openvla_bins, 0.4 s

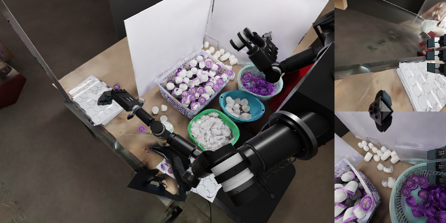R 557 -398 1360, -60 -13 79, -44 -77 -46, 114, tips -112 -40 144, -161 -173 131, -136 -196 130, -109 -214 123. L -267 9 1213, -39 78 49, -92 -35 -17, 114, tips -112 41 144, -161 174 130, -135 196 130, -109 215 122. Camera 1208, 0 -51 -86

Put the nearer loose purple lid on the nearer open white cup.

128 128 128 128 128 128 255 128 128 128 128 128 128 128 128 128 128 128 128 153 138 136 129 124 77 255 128 128 128 128 128 128 128 128 128 128 128 128
